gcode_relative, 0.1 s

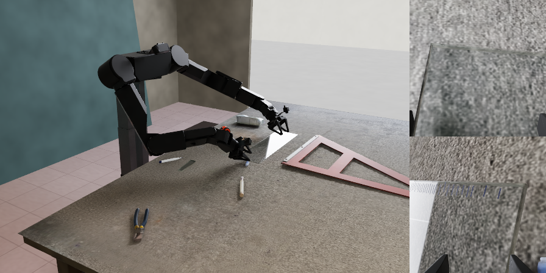R 487 159 26, 51 61 -61, 22 -78 -59, 40. L 488 578 26, 73 -9 -68, 0 -99 13, 87. Camera 1326 -1475 791, -52 78 -34, 83 56 0

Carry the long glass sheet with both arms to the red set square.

T1 G91 G1 X12.2 Y0.1 Z0.6 A0.0 B0.0 C0.0 S38.0
T2 G91 G1 X12.8 Y-0.2 Z0.1 A0.3 B0.0 C0.1 S85.5
